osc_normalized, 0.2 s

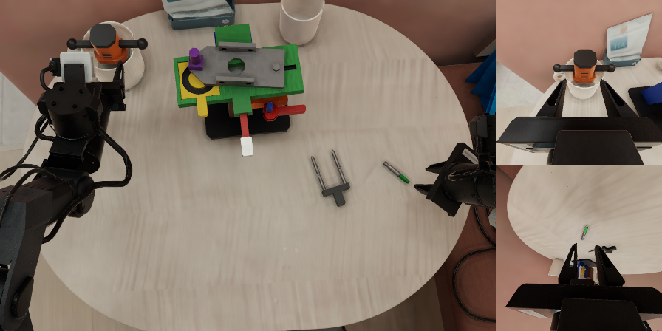R 346 -273 73, 30 28 -91, -81 59 -9, 27. L 550 242 116, 92 -4 -39, -5 -100 -1, 60. Camera 159 26 910, 26 -1 -97, -6 -100 0

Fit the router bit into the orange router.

[0.000, -0.015, -0.037, 0.005, 0.124, -0.175, 0.45, 0.002, -0.002, -0.012, 0.005, 0.003, 0.007, -0.19]
